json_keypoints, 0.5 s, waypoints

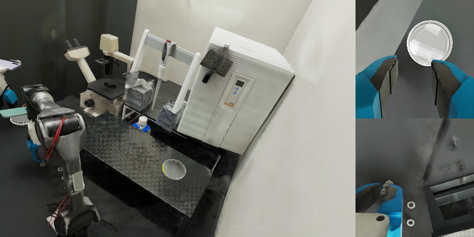R 155 57 50, 5 9 -99, 91 -42 0, 16. L 250 382 97, 27 13 -95, 39 -92 -1, 44. Camera -242 -525 782, 82 19 -54, 38 -88 27
{"right": {"points": [149.8, 45.9, 169.6, 138.9, 64.5, 50.2, 172.0, 49.3, 50.3]}, "left": {"points": [217.3, 367.3, 211.4, 262.5, 352.8, 96.6, 237.6, 412.1, 97.4]}}

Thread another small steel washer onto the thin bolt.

{"right": {"points": [150.1, 46.1, 167.7, 133.3, 65.4, 48.1, 176.6, 45.9, 48.3]}, "left": {"points": [217.2, 367.3, 211.4, 262.4, 353.1, 96.7, 237.8, 412.0, 97.4]}}
